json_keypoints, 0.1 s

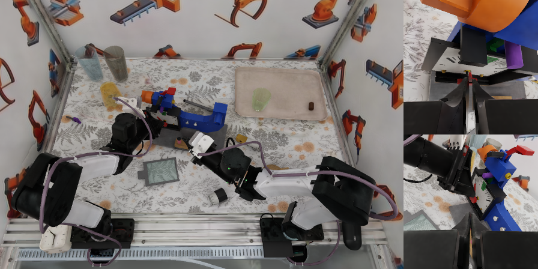R 233 38 202, 63 77 2, 73 -61 31, 0. L 351 136 114, 86 -39 -32, -20 -85 49, 4. Camera -172 7 954, 49 -2 -87, -1 -100 2
{"right": {"points": [157.1, -54.6, 199.5, 225.8, 44.3, 198.5, 240.4, 32.1, 204.6]}, "left": {"points": [247.7, 182.4, 152.5, 348.7, 125.4, 119.5, 353.5, 145.9, 107.6]}}

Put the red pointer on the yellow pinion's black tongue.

{"right": {"points": [157.1, -54.7, 199.6, 225.8, 44.2, 198.5, 240.5, 32.1, 204.6]}, "left": {"points": [249.3, 183.4, 150.3, 351.0, 129.1, 115.4, 354.7, 146.1, 105.6]}}
